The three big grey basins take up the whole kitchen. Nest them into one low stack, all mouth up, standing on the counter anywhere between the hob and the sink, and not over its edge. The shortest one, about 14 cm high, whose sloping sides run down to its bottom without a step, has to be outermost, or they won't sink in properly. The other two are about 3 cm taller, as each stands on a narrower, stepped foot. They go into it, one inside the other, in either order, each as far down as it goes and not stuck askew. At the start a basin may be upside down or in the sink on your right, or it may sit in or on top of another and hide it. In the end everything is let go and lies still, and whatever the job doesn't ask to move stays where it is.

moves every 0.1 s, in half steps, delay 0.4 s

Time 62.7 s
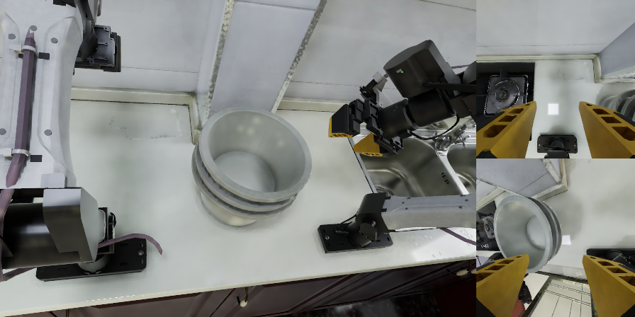C550 R580603353462589524592539502077 L453594365490583555598500518059

R517484506510498502500
R521482507511500505500
R521482505511500505500
R518484502509498504500
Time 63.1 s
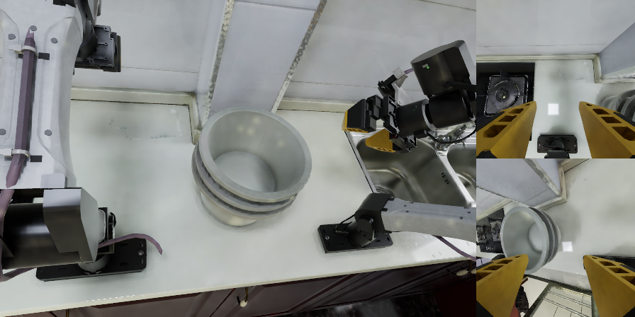C550 R585600355458585531590543505079 L453594365490583555598500518059

R514486503507498504505
R514486501507498504505
R511488499506498501500
R507490498
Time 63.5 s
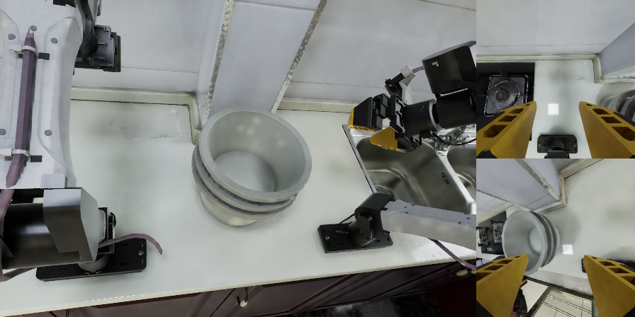C550 R588599357457583535590544506079 L453594365490583555598500518059

R507492498
R507492498
R506492500
R506492500
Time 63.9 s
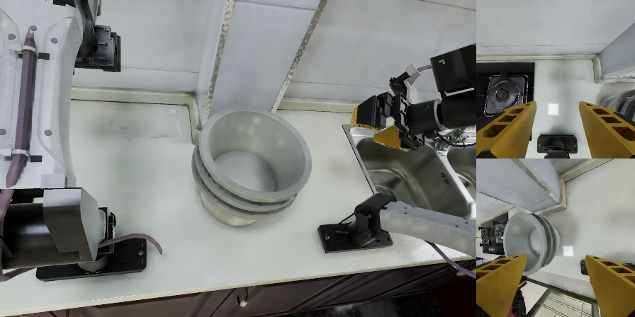C550 R589598357455582537589545508083 L453594365490583555598500518059

R506492500
R508492500
R508492500
R506492500
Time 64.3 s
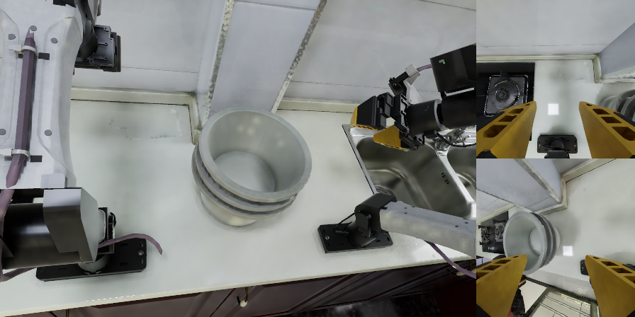C550 R589598357455581536589545510083 L453594365490583555598500518059

R506492500
R506492500
R508492500
R508492500
R508492500
R506492500
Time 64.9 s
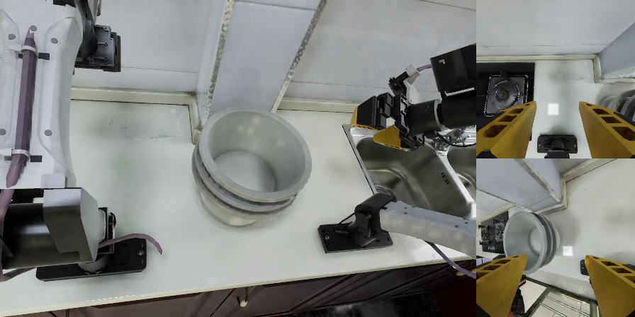C550 R589598357455581536589545510083 L453594365490583555598500518059

R506492500
R508492500
R508492500
R506492500
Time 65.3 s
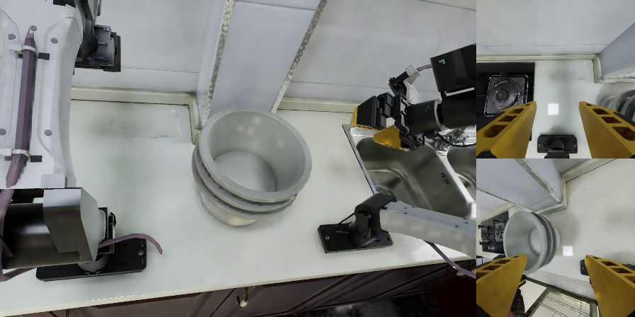C550 R589598357455581536589545510083 L453594365490583555598500518059

R506492500
R508492500
R508492500
R506492500
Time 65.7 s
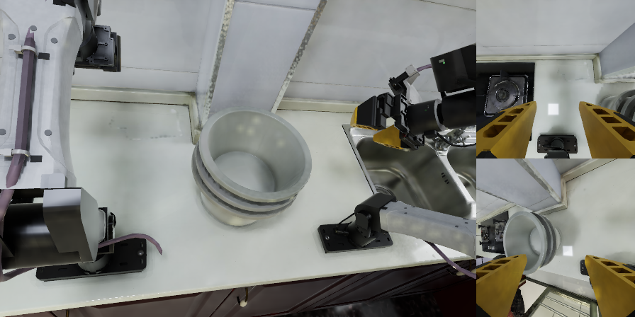C550 R589598357455581536589545510083 L453594365490583555598500518059

R508492500
R508492500
R506492500
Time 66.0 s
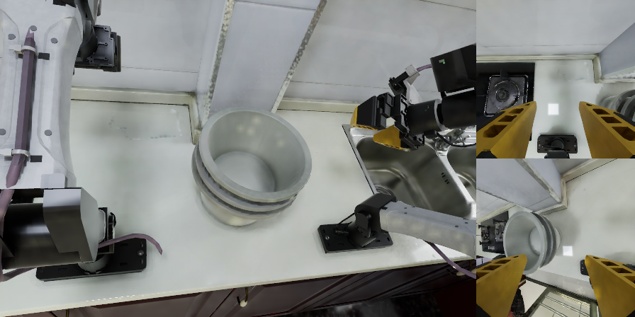C550 R589598357455581536589545510083 L453594365490583555598500518059

R506492500
R508492500
R508492500
R508492500
R508492500
R506492500
R506492500
R508492500
done
